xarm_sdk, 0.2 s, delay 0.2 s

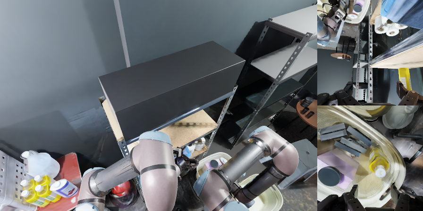R 359 -452 -409, 20 28 -94, -82 58 0, 68. L 348 -190 82, 69 -65 -31, 69 73 0, 87. Camera -80 -4 989, 66 1 -75, -1 -100 -2
right.set_servo_cartesian([359.4, -452.2, -408.7, -179.9, 20.4, -125.1])
right.set_gripper_position(663)
left.set_servo_cartesian([348.3, -190.5, 81.7, -179.6, 72.0, 137.1])
left.set_gripper_position(843)

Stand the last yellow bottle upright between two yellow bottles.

right.set_servo_cartesian([340.8, -443.4, -443.9, -180.3, 22.1, -121.2])
right.set_gripper_position(662)
left.set_servo_cartesian([348.2, -190.5, 81.7, -179.6, 72.0, 137.1])
left.set_gripper_position(846)
